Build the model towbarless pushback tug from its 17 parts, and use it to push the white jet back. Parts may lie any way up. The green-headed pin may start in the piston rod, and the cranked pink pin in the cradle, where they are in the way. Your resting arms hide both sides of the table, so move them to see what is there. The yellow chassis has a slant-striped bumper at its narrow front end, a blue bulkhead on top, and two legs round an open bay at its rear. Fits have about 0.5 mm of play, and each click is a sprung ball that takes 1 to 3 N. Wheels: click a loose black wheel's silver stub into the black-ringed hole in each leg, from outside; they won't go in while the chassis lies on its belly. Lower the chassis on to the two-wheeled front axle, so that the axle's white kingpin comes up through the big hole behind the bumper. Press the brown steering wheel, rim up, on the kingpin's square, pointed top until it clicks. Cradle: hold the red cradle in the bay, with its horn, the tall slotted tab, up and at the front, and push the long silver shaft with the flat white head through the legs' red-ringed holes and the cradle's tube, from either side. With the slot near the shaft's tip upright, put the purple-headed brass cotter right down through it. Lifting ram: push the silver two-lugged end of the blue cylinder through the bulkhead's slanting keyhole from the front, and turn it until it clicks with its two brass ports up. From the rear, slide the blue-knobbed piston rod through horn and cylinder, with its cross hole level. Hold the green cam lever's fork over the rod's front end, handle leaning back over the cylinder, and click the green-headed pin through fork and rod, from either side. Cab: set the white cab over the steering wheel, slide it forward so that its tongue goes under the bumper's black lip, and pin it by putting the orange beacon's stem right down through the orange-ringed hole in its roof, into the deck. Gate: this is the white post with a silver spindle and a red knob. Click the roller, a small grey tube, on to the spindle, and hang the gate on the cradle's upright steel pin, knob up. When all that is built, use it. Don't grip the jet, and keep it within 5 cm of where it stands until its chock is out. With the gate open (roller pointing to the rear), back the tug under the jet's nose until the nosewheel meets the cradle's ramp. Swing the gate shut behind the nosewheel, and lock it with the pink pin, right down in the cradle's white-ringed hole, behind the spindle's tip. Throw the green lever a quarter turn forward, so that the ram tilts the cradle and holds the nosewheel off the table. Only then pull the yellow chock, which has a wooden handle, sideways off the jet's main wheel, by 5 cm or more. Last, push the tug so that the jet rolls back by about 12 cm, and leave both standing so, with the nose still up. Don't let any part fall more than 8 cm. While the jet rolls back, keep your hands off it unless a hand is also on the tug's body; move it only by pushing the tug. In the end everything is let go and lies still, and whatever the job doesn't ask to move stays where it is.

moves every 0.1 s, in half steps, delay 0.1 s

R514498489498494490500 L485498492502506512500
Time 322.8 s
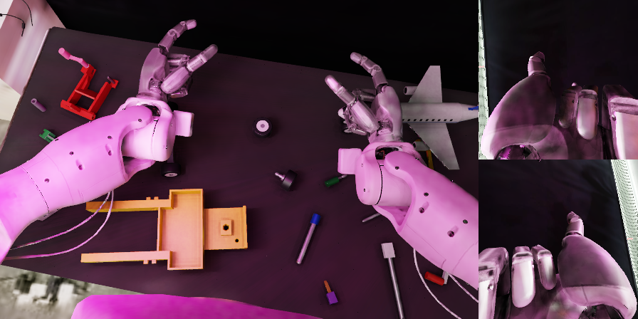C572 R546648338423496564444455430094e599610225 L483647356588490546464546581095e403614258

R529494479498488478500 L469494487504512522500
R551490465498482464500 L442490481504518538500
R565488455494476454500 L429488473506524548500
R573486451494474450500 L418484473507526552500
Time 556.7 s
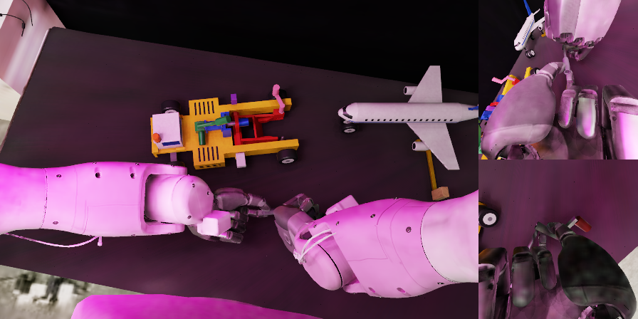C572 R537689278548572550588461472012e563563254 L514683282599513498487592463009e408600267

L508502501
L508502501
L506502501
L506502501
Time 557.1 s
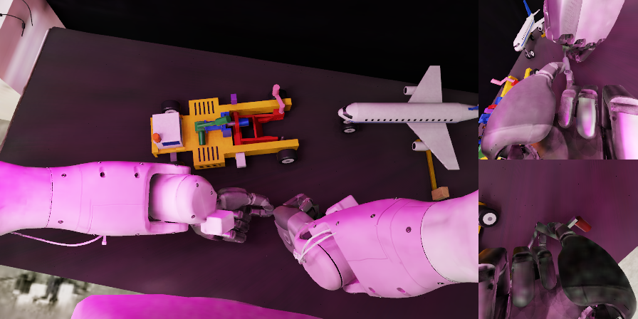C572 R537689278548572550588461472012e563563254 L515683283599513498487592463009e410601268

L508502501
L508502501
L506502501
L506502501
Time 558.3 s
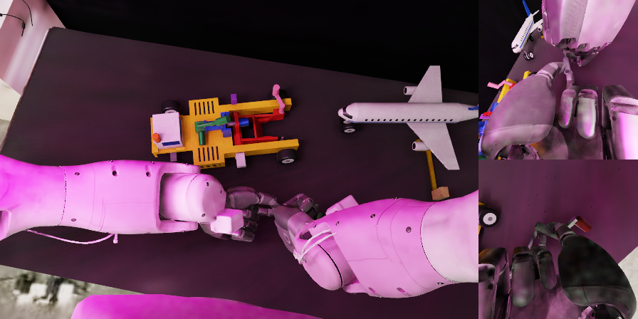C572 R537689278548572550588461472012e563563254 L519684283599513498487592463009e413602268

L506502501
L506502501
L506502501
L506502501
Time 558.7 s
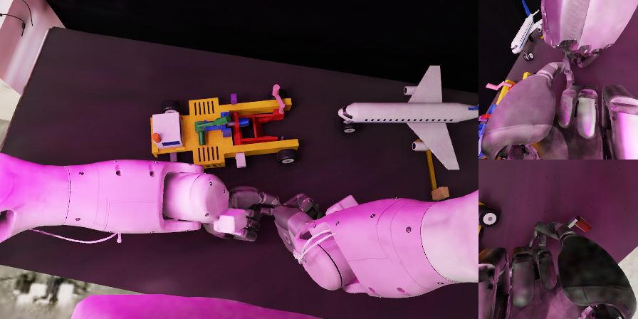C572 R537689278548572550588461472012e563563254 L521684283599513498487592463009e414603269

L506502501
L506502501
L506502501
L508502501
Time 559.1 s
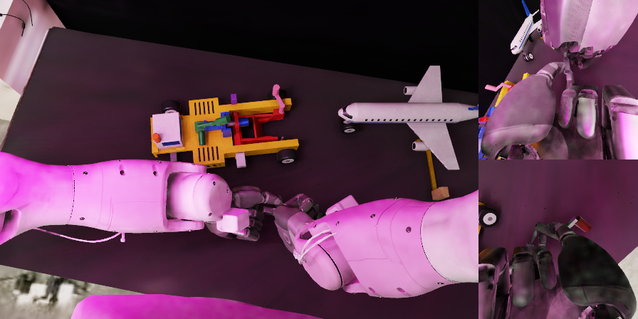C572 R537689278548572550588461472012e563563254 L522685284599513498487592463009e415603269

L508502501
L506502501
L506502501
L506502501
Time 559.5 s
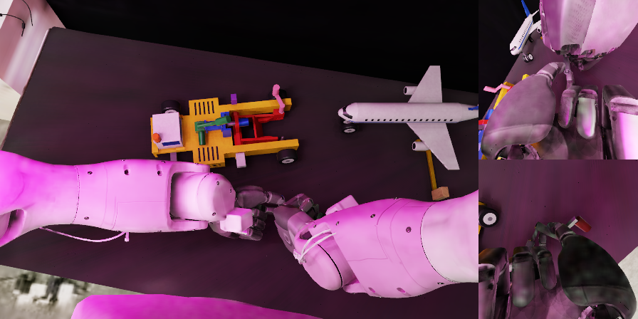C572 R537689278548572550588461472012e563563254 L523685284599513498487592463009e417604269

L506502501
L506502501
L506502501
L506502501
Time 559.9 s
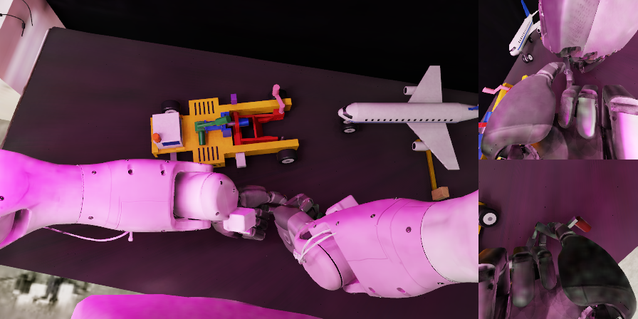C572 R537689278548572550588461472012e563563254 L525685284599513498487592463009e418604269

L506502501
L506502501
L506502501
L506502501
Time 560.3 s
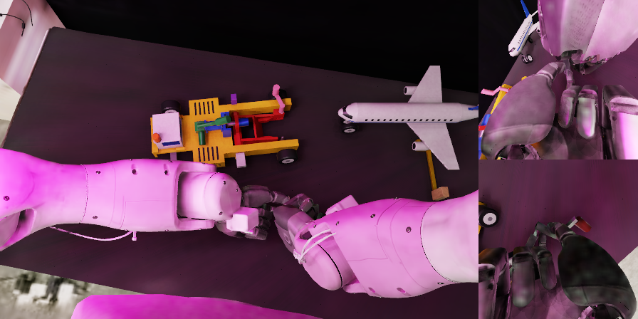C572 R537689278548572550588461472012e563563254 L526686284599513498487592463009e419605270

L506502501
L506502501
L506502501
L506502501
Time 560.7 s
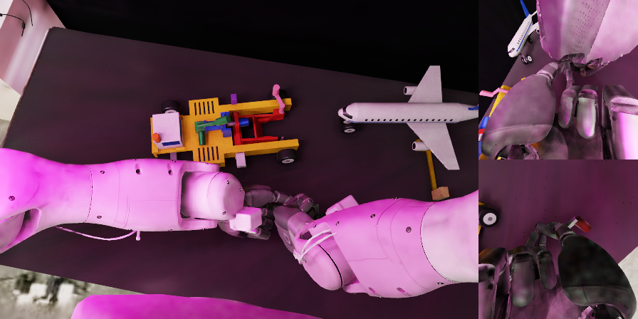C572 R537689278548572550588461472012e563563254 L527686284599513498487592463009e420605270

L506502501
L506504501
hold
hold
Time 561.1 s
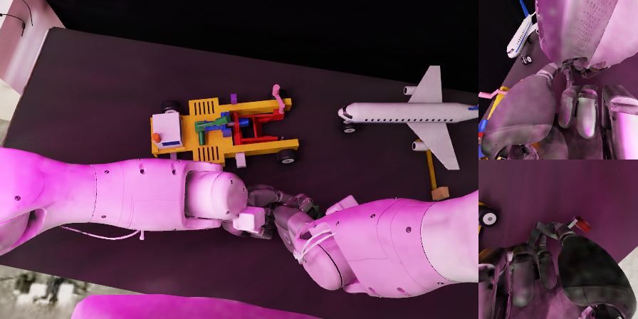C572 R537689278548572550588461472012e563563254 L529686285599513498487592463009e421606270

L500500500
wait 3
L500500500500500500519
L500500500500500500519
L500500500500500500514
hold
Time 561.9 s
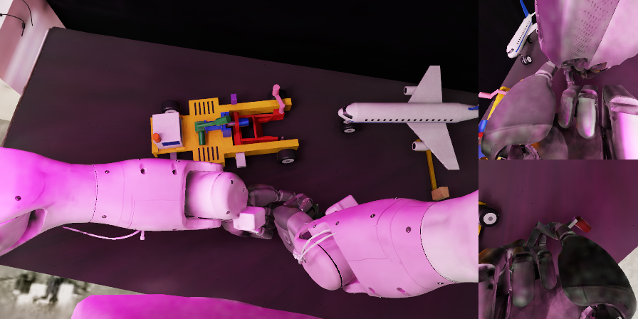C572 R537689278548572550588461472012e563563254 L529686285599513498487592463023e421605270

hold
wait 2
L484496499
L467492495
L453486500506504497500
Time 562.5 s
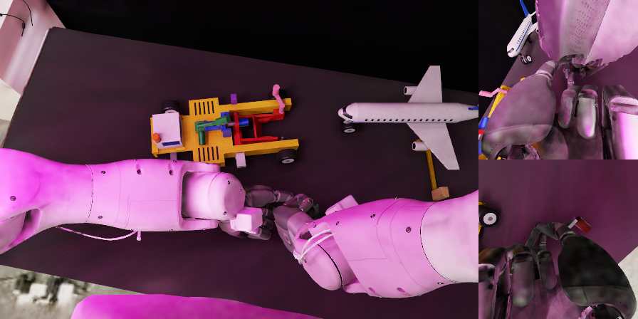C572 R537689278548572550588461472012e563563254 L525686284599513498487592463024e418604269

L446482503512508496500
R506498501494512503490 L457482507519512495506
R512494500491526506490 L469482511527516491506
R519490503486544511490 L476480512529518489506
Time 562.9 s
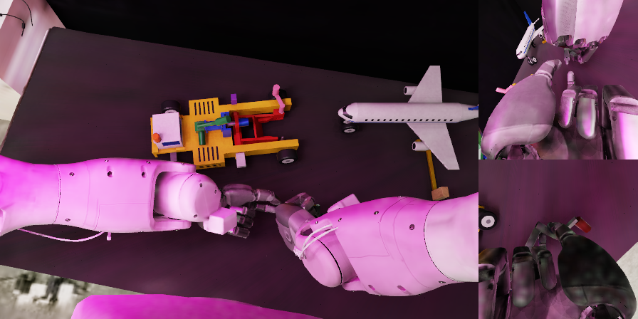C572 R538688278551575542586462465012e566563253 L516682285599509490489597477028e411600268

R525488502482556513490e553502479 L478480512529518491500
R521488503482558513490 L482482513533522490505
R519490503480558513490 L488480512536524488500
R515492504480560513490 L496480513540526485500
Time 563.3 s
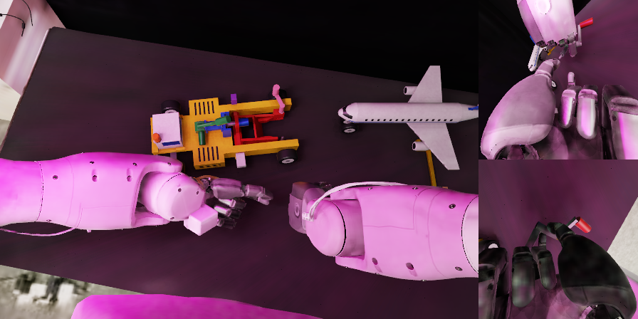C572 R543686279554584507568462437012e575564249 L513677287597505476495600503033e408597268

R513492506480560513490 L504482512544528485500
R509494505480558513490 L507488507535522488500
R505496505480558513490 L505492503523516492500
R499498506480558513490 L502494502512508496500
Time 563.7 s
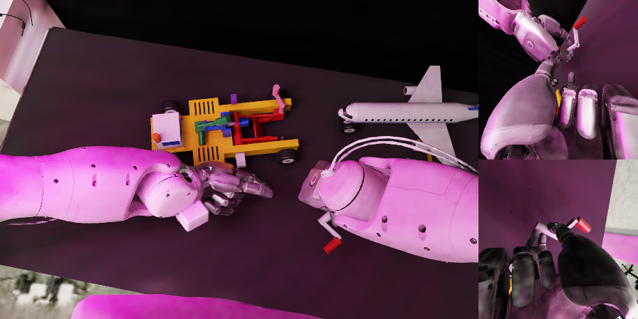C572 R545684280540587472538456419012e581568247 L514675289592505461507596529033e409596268

R497500507480558512490
R493502507480560512490
R491502506480560513490
R487504506480558513490
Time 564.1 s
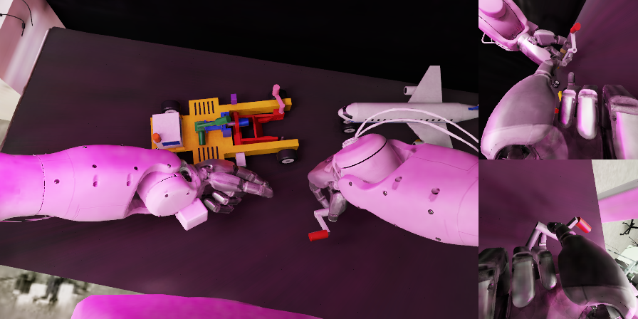C572 R544684282513583446505445417012e585573246 L514674289592505460507595530033e409596269

R483506509480558512490
R479508510480560512490
R475508508480558513490
R471510509480556513490
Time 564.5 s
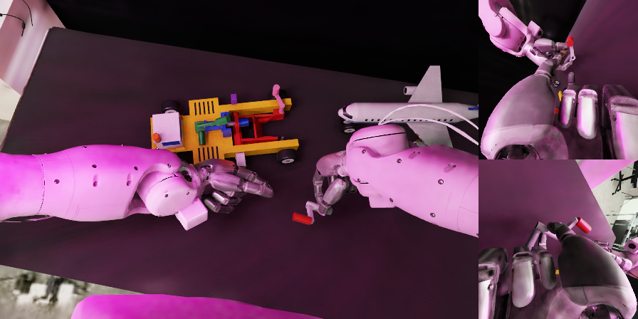C572 R539686284478573436477432431012e586580245 L514674289592505460507595530033e409596269

R471512509482556511490
R477510508487542508490
R485506505491526506490e489500508
R492504503494514503490e487492508
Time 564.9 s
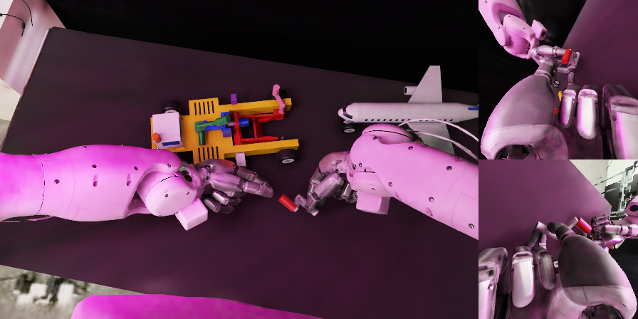C572 R534688285453564439462423449012e587584245 L514674289592505460507595530033e409596269

hold
hold
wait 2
L512502496
L523502494498500498500
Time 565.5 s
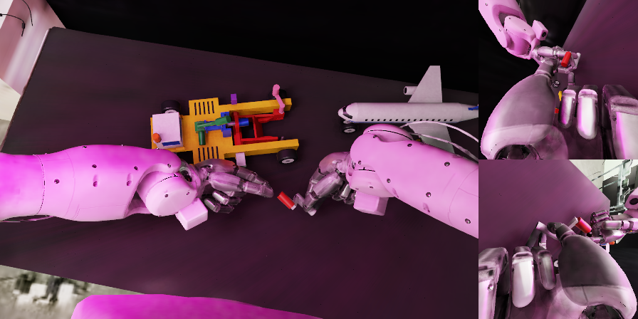C572 R534688285452563439462423449012e586583246 L515674289592505461507595530033e410596269

L533502490498500498496
L540502487
L531502489500500498495
L519502491
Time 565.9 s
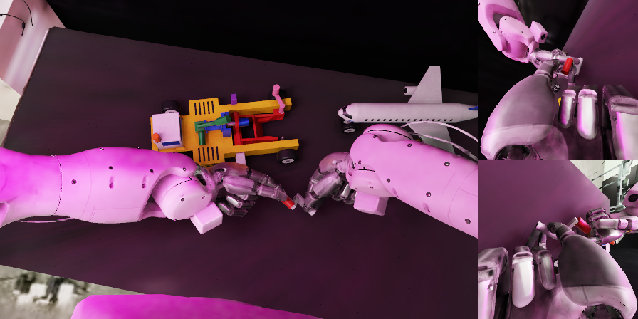C572 R534688285452563439462423449012e586583246 L522674287592504461509595529029e414598270

L508502497500500500487
L504500501500500500489
L500500502498500500481
L500500500498502500486
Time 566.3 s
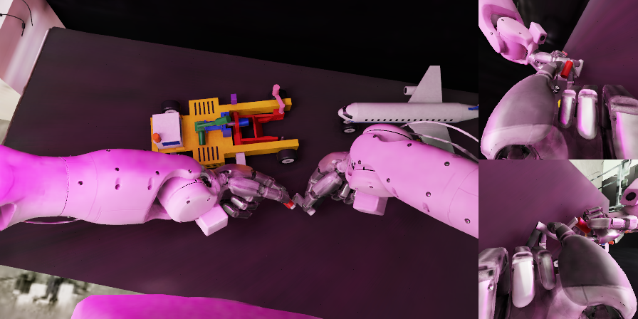C572 R533687285451563440462422450012e586583246 L523675287592504461508595529012e415599270

R504500499 L500500500500502500491
R504500499 L500500500500500500491
R504502499 L500500498500500500491
hold
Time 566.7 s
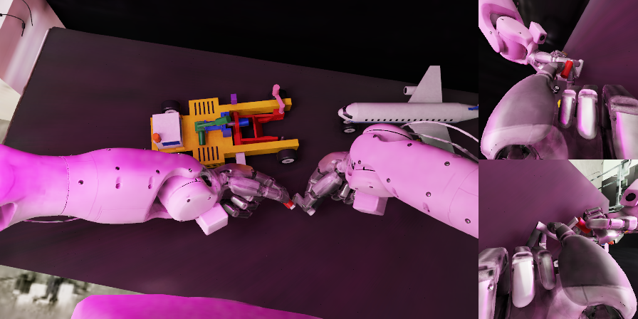C572 R533687285451563440462422449012e586583246 L523674287592504461508595529012e415599270

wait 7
R504502499500500498522
R504502499500500498522
R504500499500500498516
hold
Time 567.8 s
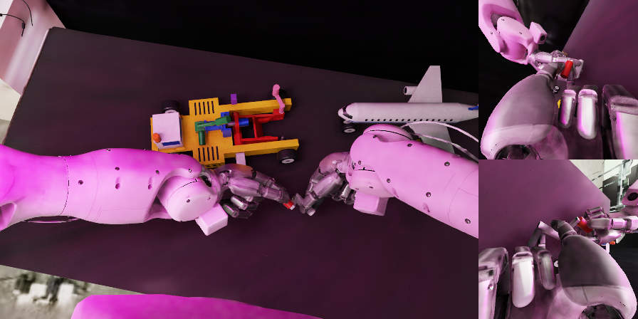C572 R534688285452564439461423450029e586583246 L523674286592504460509595528011e415599270

hold
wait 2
R506492509
R513484516
R521472527
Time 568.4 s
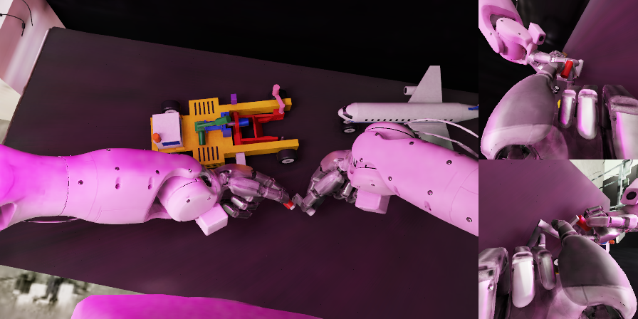C572 R535686287452564439461423450029e585582246 L523674286592504460509595528011e415599270

R526464536e489472506
R521470529e487474508
R513480518
R505492507
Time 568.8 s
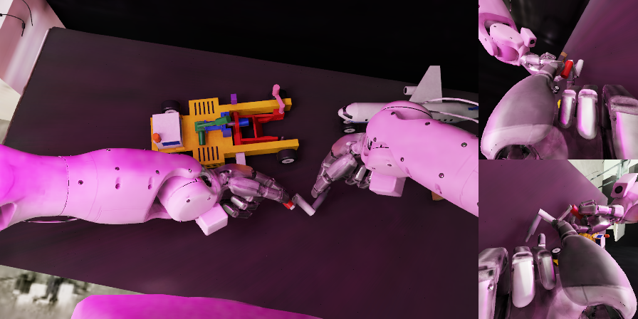C572 R540680293452564439461423450029e584578247 L523674286592504460509595528011e415599270

hold
hold
hold
R499486518510496500500
R498472539518494499500
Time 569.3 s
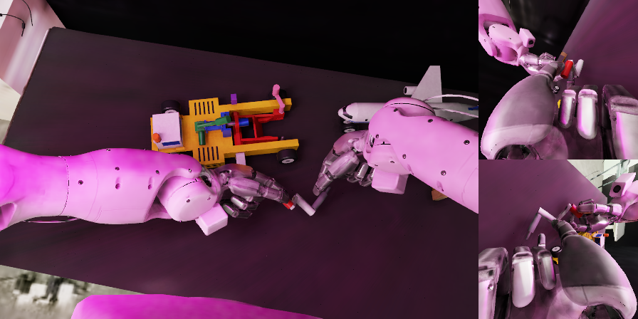C572 R540679294453565441462424447030e584577247 L523674286592504460509595528011e415598270

R498466571532492497500 L499484508511506504491
R495464594544488495500 L499470516522512509491
R495468602548488496500 L495464531537520514491
R495474604548488496500 L494464537548526520491
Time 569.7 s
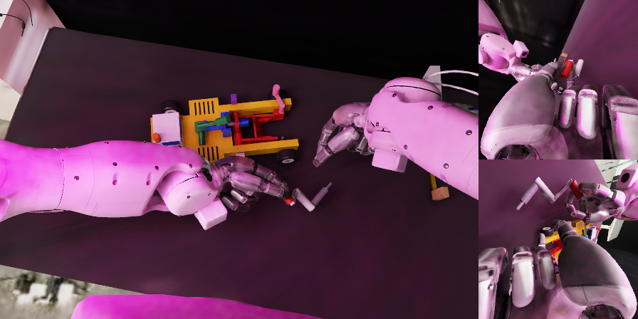C572 R539671313459581459465445425030e582575248 L522670290587516453506590543011e416592272

R493482605548486494500 L494468539550528522491
R493486605550486494500 L494472539552528522491
R493494603548486496500 L495478541552528522492
R494500600546488496500 L494482539550528522492
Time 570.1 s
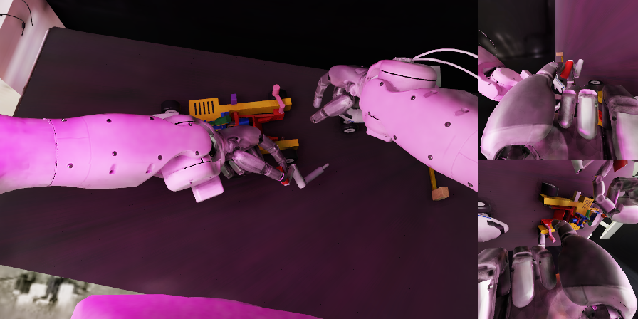C572 R538668336465593488472477407030e577578251 L521664298571549449506568573011e421579274

R493510570534492496500 L494488539552528522492
R495516543522494496500 L494490539552528522492
R497510521510496498500 L494494537550528520492
R499502504 L494498539550528520492
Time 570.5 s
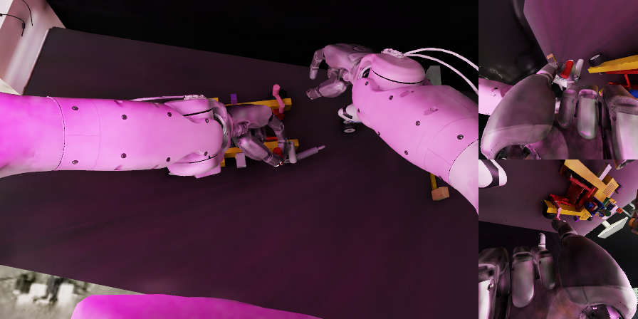C572 R537670346467594503476495403030e572584253 L519663306550577461515537592010e428570274

L494508539552530522492
L494518537552530522492
L496530523533518513492
L500540510513506506492
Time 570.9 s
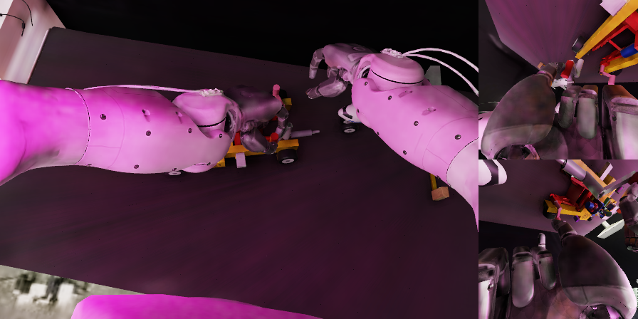C572 R537670346467594503476495403030e572584253 L518666313533593482530508595010e436566274

L500534502
L500520500
L500508500
L500502500
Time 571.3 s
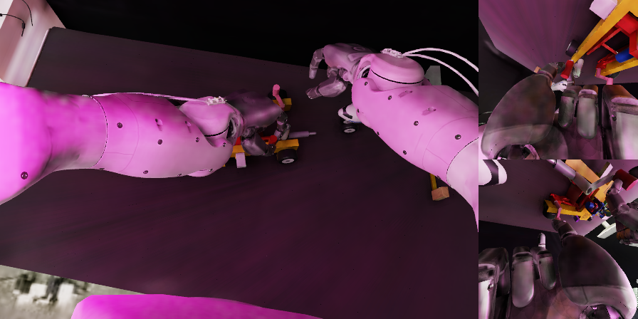C572 R537670346467594503476495403030e572584253 L518672313532593483530507595010e438569275

hold
hold
L498504502503500495492
L496510503507500493493
L496508501
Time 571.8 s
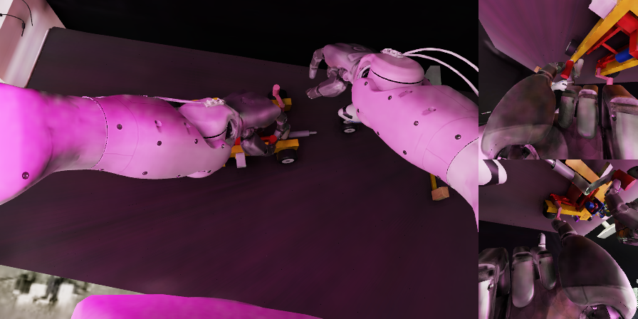C572 R537670346467594503476495403030e572584253 L518672314534593485531504595010e438570275

hold
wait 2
L502502500
L502504500
L500506500
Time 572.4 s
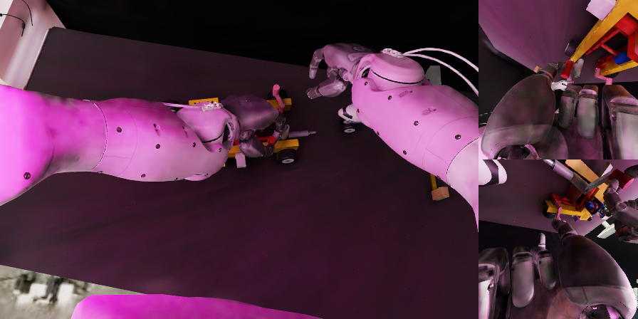C572 R537670346467594503476495403030e572584253 L517673313534593486531503595010e438571275

L500508500
L500508500
L500506500
L500506500
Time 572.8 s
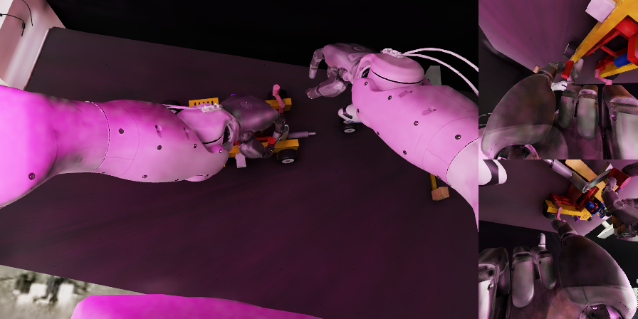C572 R537670346467594503476495403030e572584253 L517674313535593486530503595010e438572275

L502508500
L502508500
L500508500
L500506500
